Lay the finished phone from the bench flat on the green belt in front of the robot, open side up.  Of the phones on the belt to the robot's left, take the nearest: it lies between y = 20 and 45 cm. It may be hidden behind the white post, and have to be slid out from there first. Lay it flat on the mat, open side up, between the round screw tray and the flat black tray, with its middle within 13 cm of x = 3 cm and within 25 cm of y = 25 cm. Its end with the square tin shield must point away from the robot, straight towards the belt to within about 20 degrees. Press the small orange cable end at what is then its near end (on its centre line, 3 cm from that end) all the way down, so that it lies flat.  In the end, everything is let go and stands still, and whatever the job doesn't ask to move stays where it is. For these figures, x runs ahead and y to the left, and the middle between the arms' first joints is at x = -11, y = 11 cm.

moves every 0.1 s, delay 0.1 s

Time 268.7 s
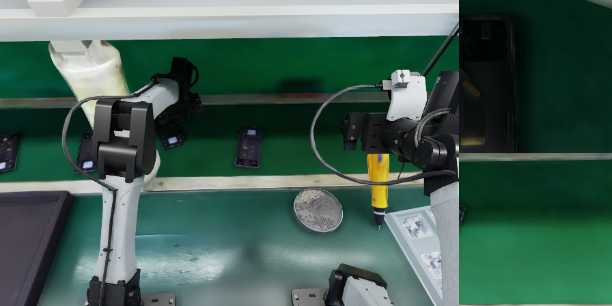C552 R570595343497556583600500504098 L457657415483584552592495538098

hold
L502500499
L502501498
L501501498
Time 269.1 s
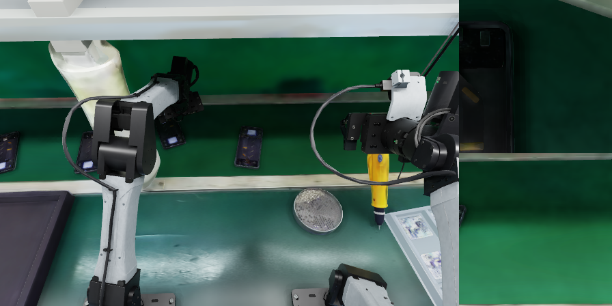C552 R570595343497556583600500504098 L457656415483584552592495538098

L500501498
L499501498
L499501498
hold
hold
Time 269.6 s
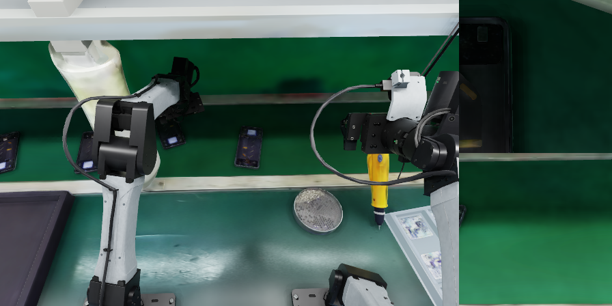C552 R570595343497556583600500504098 L457657415483584552592495538098

L500498500
L500498500
L500498500
L500498500
L500498501
L500497501
L500497501
L502500501
L503502500
L505504500
L505505499
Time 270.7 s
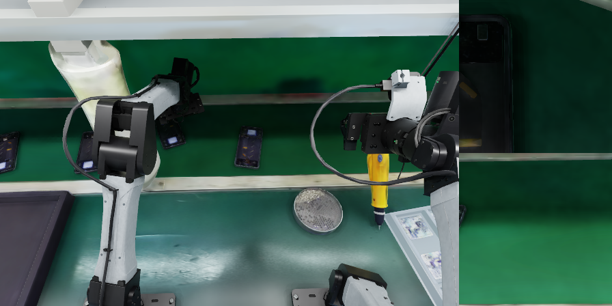C552 R570595343497556583600500504098 L457658415483584552593495538098

L506506499
L507508499500499500500
L507509499
L505509499
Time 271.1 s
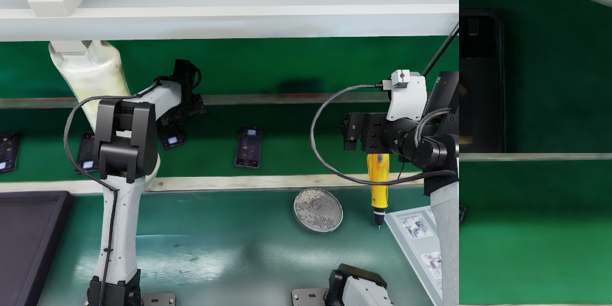C552 R570595343497556583600500504098 L459658415484584552593494537098

L505512499
L504514499
L505515499
L504516498
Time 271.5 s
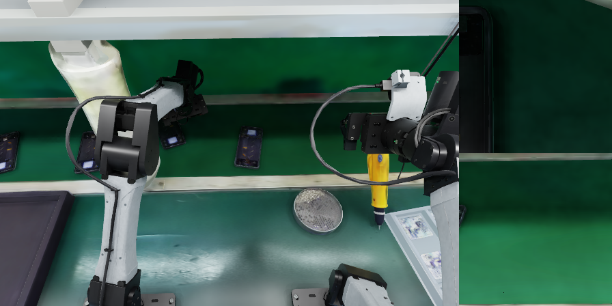C552 R570595343497556583600500504098 L461659415484583553593494537098

L504519498498498501500
L504521497498498501500
L504522498498498501500
L503525497497498501500
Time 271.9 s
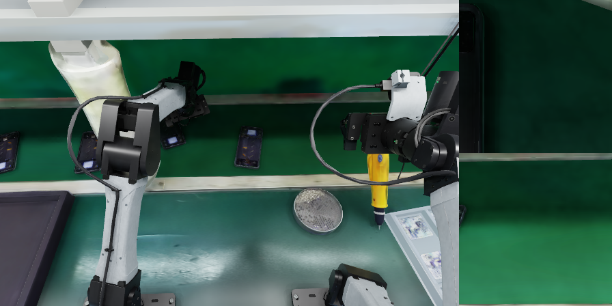C552 R570595343497556583600500504098 L462660415484583554592493538098

L501526497497499501500
L500526497497499502500
L499526497497499502500
L499525498497499501500
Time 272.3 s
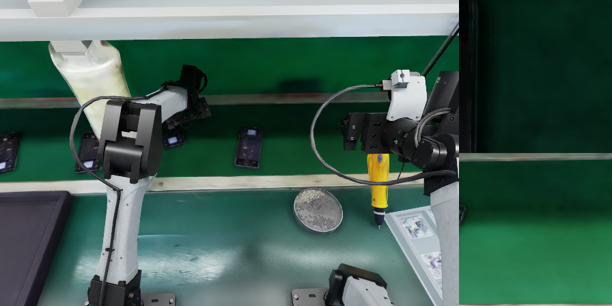C552 R570595343497556583600500504098 L462663415484583554592493538098

L500523498
L500524498
L500525498
L500524497
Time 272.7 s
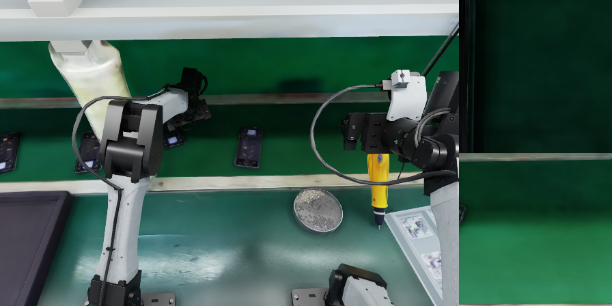C552 R570595343497556583600500504098 L462665415484583554592493538098

L500525497497499501500
L500525497
L500524497
L500525496
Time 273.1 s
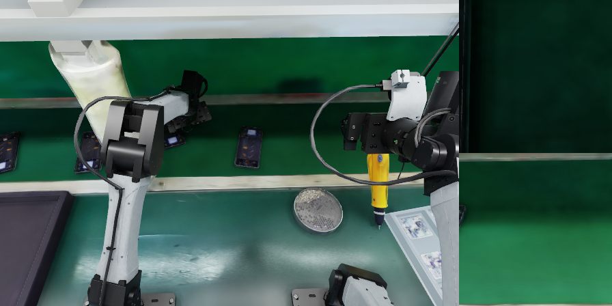C552 R570595343497556583600500504098 L462667415484583553592493539098

L500525497
L500524497
L500526497
L500529496497500501500
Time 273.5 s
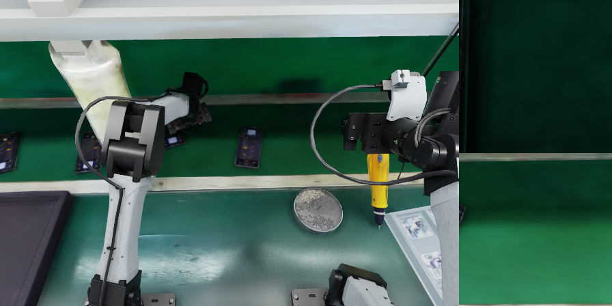C552 R570595343497556583600500504098 L462668415483582554592494539098

L500500500500500500500
hold
L502501499
L502501499
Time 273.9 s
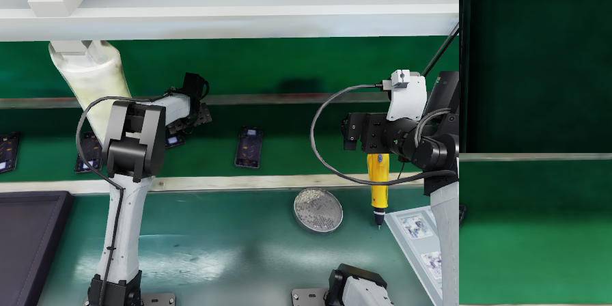C552 R570595343497556583600500504098 L462668415482582554592495539098

L503501500
L504502500
L513501501
L521502503
L526503504
L528509504
L522517500497499501500
L510521497496498502500
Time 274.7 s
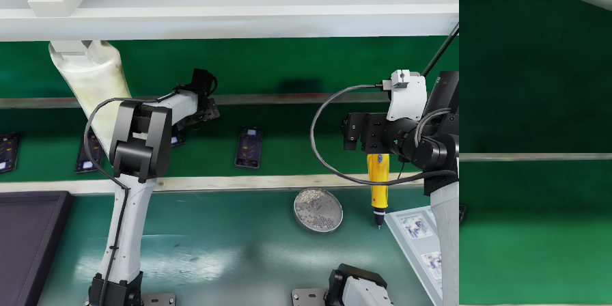C552 R570595343497556583600500504098 L472665418485581557593491537098

L505519497496498502500
L503516499497497502500
L505514501498498502500
L508514501498498502500
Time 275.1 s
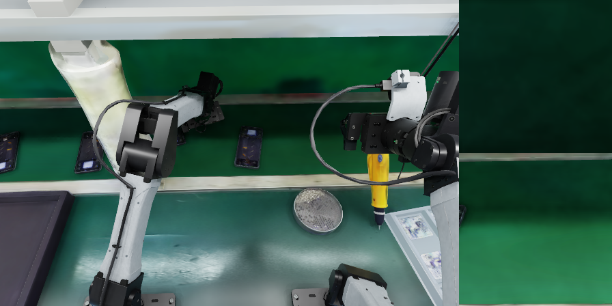C552 R570595343497556583600500504098 L474668418485581556592492538098

L509515499498499502500
L509515499498499502500
L505517498497498502500
L503516499497498502500
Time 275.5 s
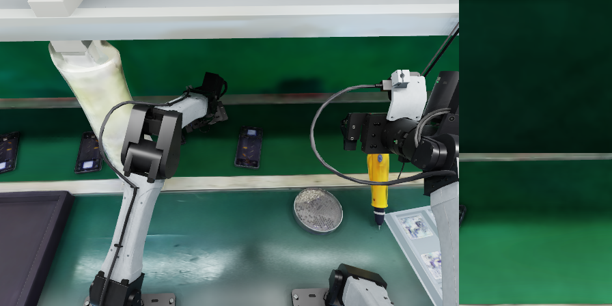C552 R570595343497556583600500504098 L477668418484581557592492537098

L501518498497498502500
L500520496496499502500
L499520496496499502500
L500500500500500500500
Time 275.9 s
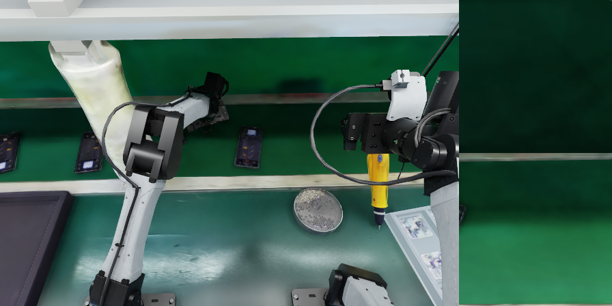C552 R570595343497556583600500504098 L477668419484581557592492538098

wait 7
L500489500
L500478500
L500468500
L500458501
L500460501
L500465499
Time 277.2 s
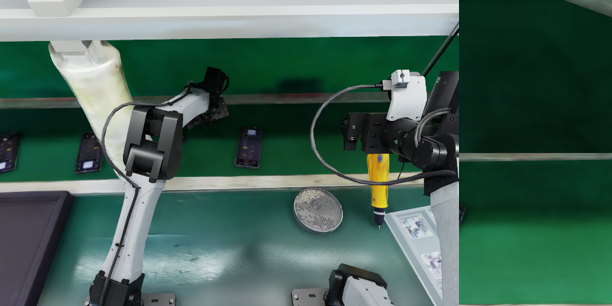C552 R570595343497556583600500504098 L477663419484581556592492538098

L495473495
L490480492500499500500
L478485486498497501500
L468491480497495502500
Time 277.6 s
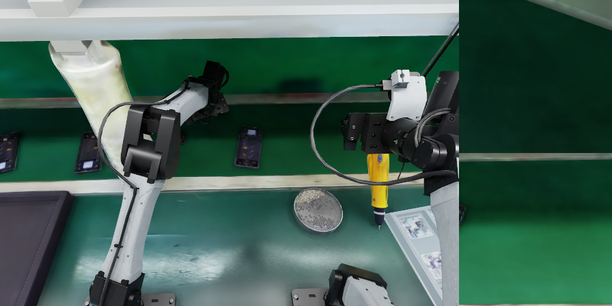C552 R570595343497556583600500504098 L476659417483582555592493538098

L457495476496494502500
L451495476497493502500
L453493479498493502500
L457492481499494502500
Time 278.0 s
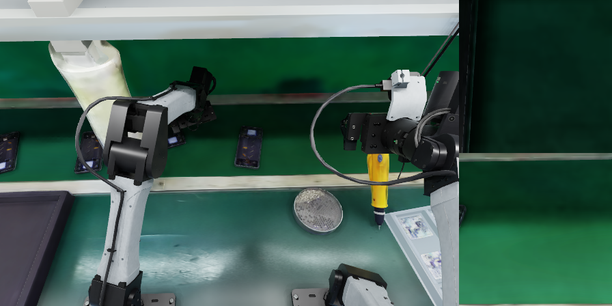C552 R570595343497556583600500504098 L462662407477586546589499545098

L464492484500496502500
L468492486500496502500
L477491491501498502500
L484490496501499502500
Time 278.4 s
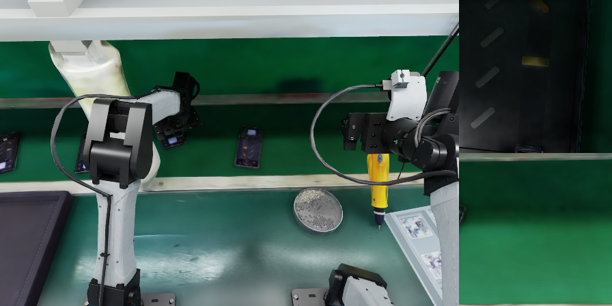C552 R570595343497556583600500504098 L452663401474587542587501550098

L491489499
L494489500
L495489500
L495489500
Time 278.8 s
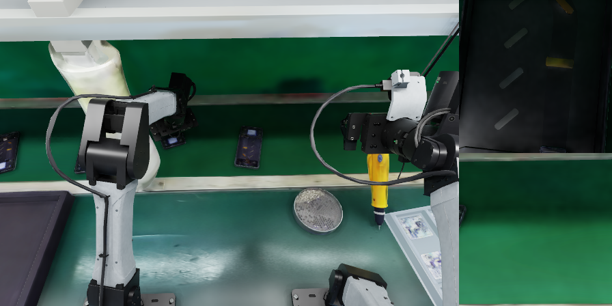C552 R570595343497556583600500504098 L451663401474587542587502550098

L495489500
L495489500
L495490500
L496494500
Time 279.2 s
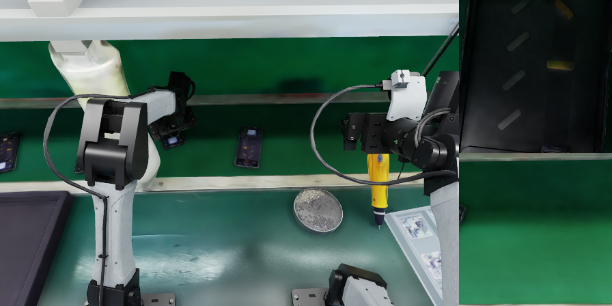C552 R570595343497556583600500504098 L451661401474586543587501550098

L497499500
L499502499
L500503499
L500503499
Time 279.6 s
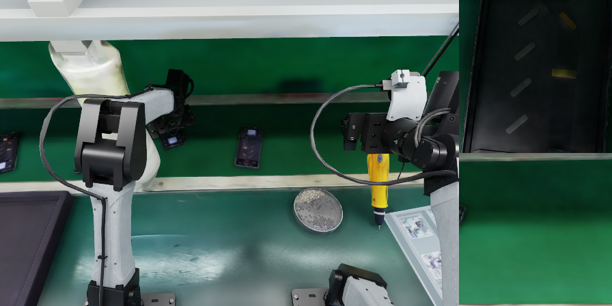C552 R570595343497556583600500504098 L450660401473586544587502550098

L500502500
L501502500
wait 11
L499504500
L499507500501500500500
L499509499
L499512499501500501500
L499511499
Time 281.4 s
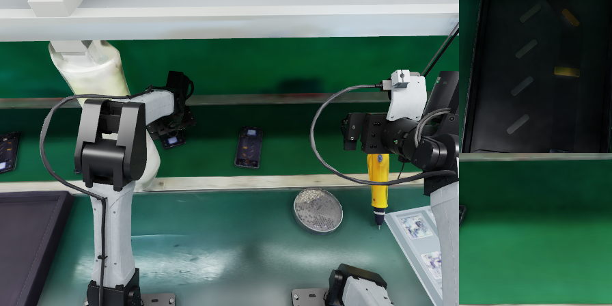C552 R570595343497556583600500504098 L450662400473586544587502550098

L499510500502500501500
L499511500
L499513500502500501500
L499511501
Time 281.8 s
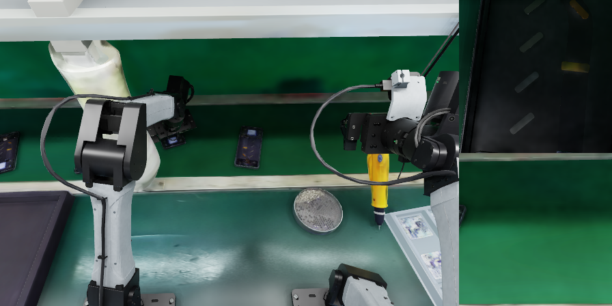C552 R570595343497556583600500504098 L449664400472585545586502550098

L499512501
L499513500
L500513500
L499515499
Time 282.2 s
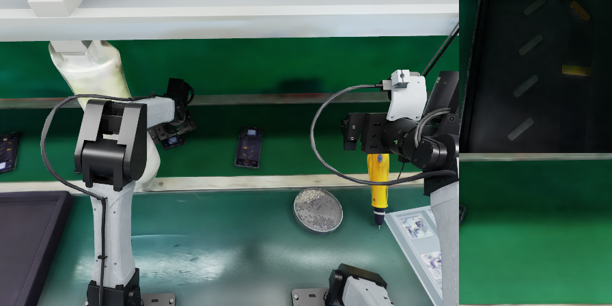C552 R570595343497556583600500504098 L449665400472584547586501551098

L499516499
L499517499
L500518498
L500518498
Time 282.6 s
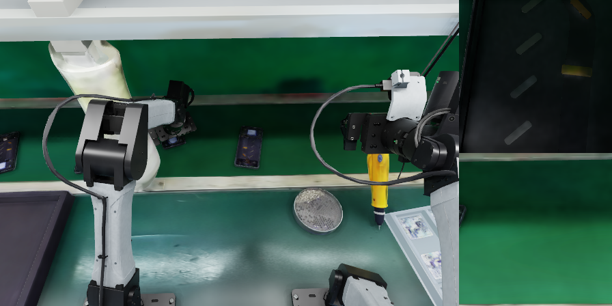C552 R570595343497556583600500504098 L449667401472583547586501551098

L500517497
L499517497
L499517497
L499517498
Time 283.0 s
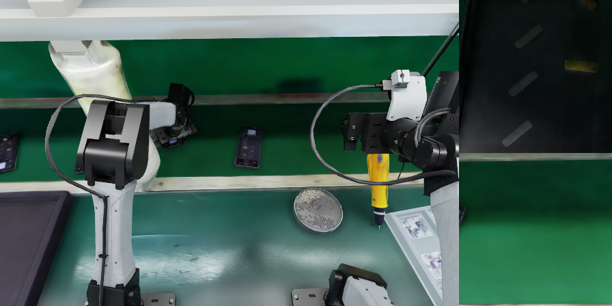C552 R570595343497556583600500504098 L449669400472583547586501551098

L500517498
L500519497
L499521495
L499523494497501500500
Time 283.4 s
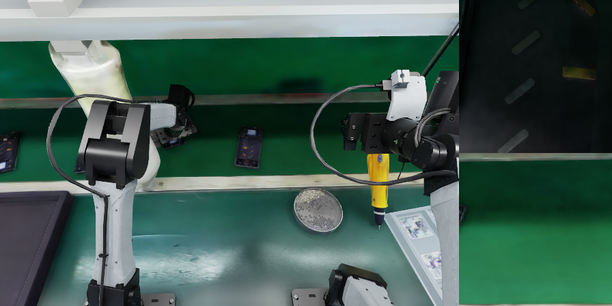C552 R570595343497556583600500504098 L449670402471582549586500551098

L500525493496501500500
L502528492495501500500
L500500500500500500500
L500500500
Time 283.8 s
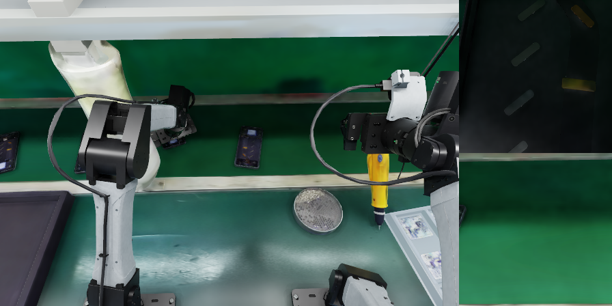C552 R570595343497556583600500504098 L448670403470581551586500551098

hold
hold
L501502499499500500461
L501503499499500500461
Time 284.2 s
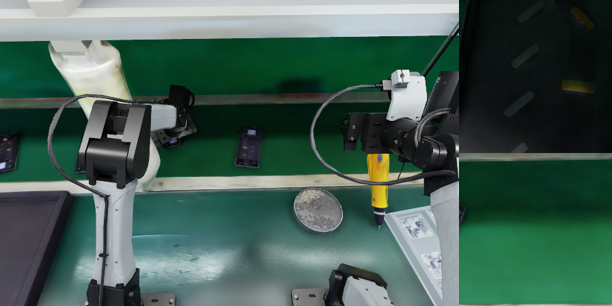C552 R570595343497556583600500504098 L448669403470581551586500551084

L501503499499500500476
L501503499499500500477
L500503499499500500477
L500503499
L500503499
L500503499
L500503499
L500503499
L500503499
L500503499
L500503499
L500503499
L500503499
L500503499
L500502499
L500502499
L500502500
L500502499
L500502499
L501491498
L502479496
L506458491500502500490
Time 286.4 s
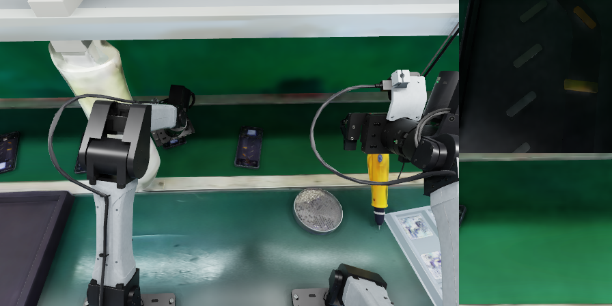C552 R570595343497556583600500504098 L448669403469581550586501551083

L508436486501503499490
L525431470501516499490
L541430460504529497490
L554444450505540496490
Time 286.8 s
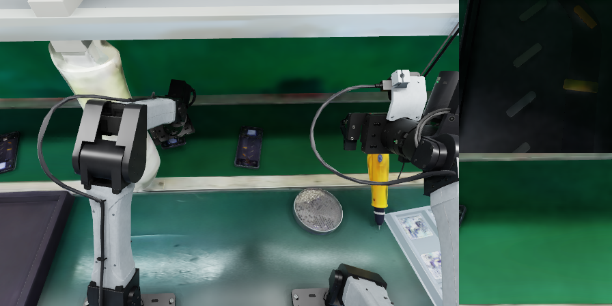C552 R570595343497556583600500504098 L453660394474584547590504543083

L561461447504547496490
L561472451505550496490
L560473455507552495490
L556470459508553493490
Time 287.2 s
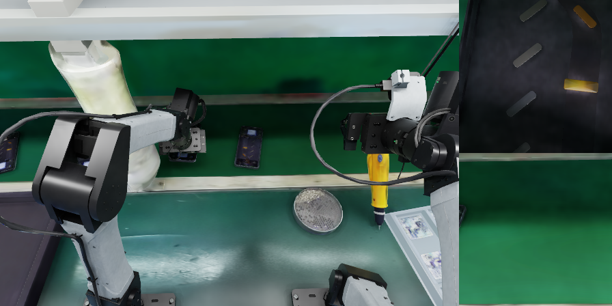C552 R570595343497556583600500504098 L469657373498589546600503499083

L554467462509553492490
L550467464509554492490
L547470461508554493490
L542474457507555494490
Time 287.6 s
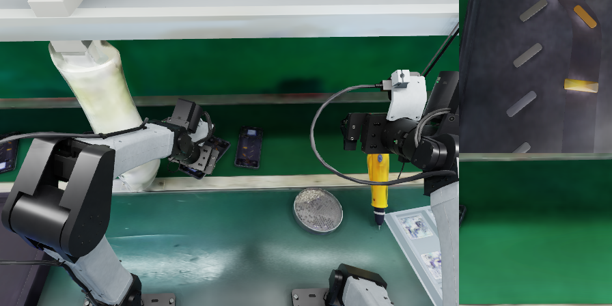C552 R570595343497556583600500504098 L482654361523589540588498452083

L539476453506555494490
L536478452505556494490
L534478451505556494490
L531478451504556494490
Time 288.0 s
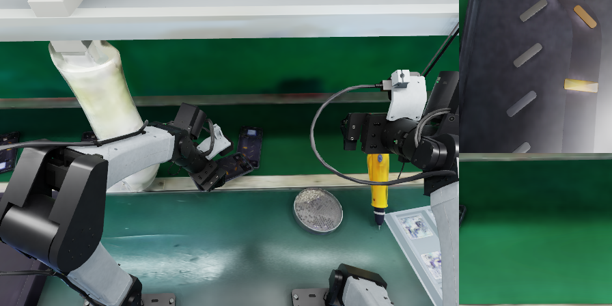C552 R570595343497556583600500504098 L491654347539590520554495416083

L530475453505556493490
L529474455505556492490
L527478455503556492490
L525483452502555493490
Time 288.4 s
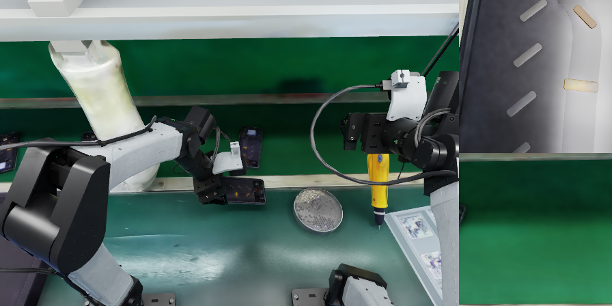C552 R570595343497556583600500504098 L498652335544590498505495400083

L523484451501555493490
L521483449501554493490
L520482449500553493490
L519482449500553494490
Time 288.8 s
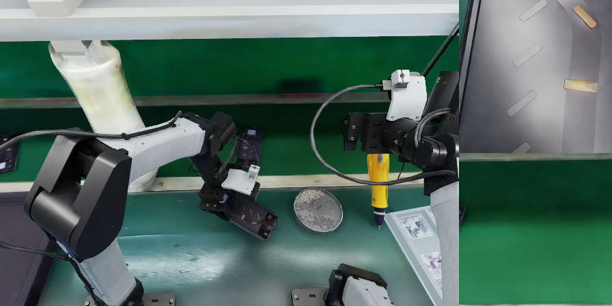C552 R570595343497556583600500504098 L505652323536590476453495412083

L517483449499552494490
L515488450499551495490
L511493450499550496490
L507507458499540497490
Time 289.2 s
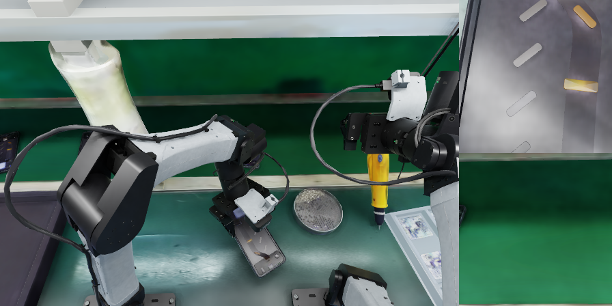C552 R570595343497556583600500504098 L513651309520590461415496447083

L505518466499530497490
L502525479499517497490
L500529486499509497490
L501524492500504496490
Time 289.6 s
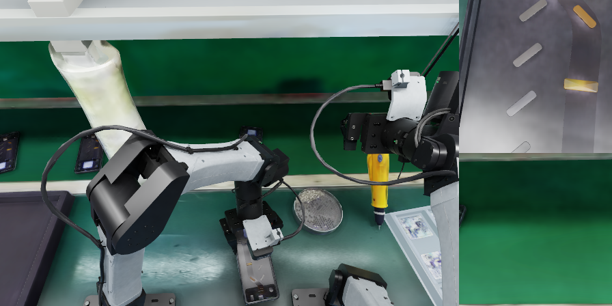C552 R570595343497556583600500504098 L514660300508589456405493470083

L503517496500502495490
L505511497500502495490
L505511497500501495490
L504511496499501496490
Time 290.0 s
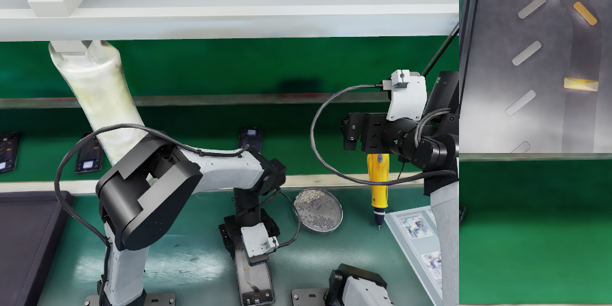C552 R570595343497556583600500504098 L514666300508590456404494471083

L504508496499500496490
L504502496499500496490
L504500496499500496490
L503500496499500496490
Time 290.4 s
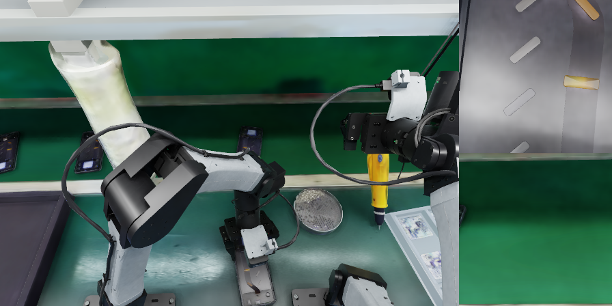C552 R570595343497556583600500504098 L514668300508589456404495472083

L503500496499500496490
L503500496499500496490
L502500496
L501500496
L500500496
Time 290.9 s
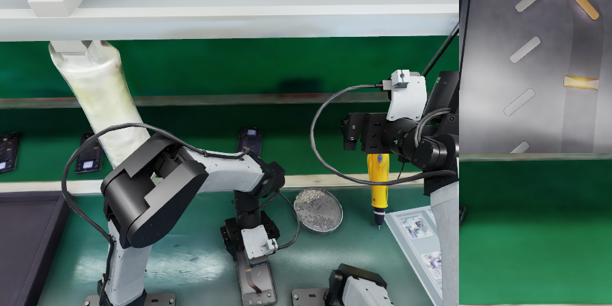C552 R570595343497556583600500504098 L515668300510589456404497472083

L500499496
L500499496
L499499496
L499499496500500499516
L499499496500500499516
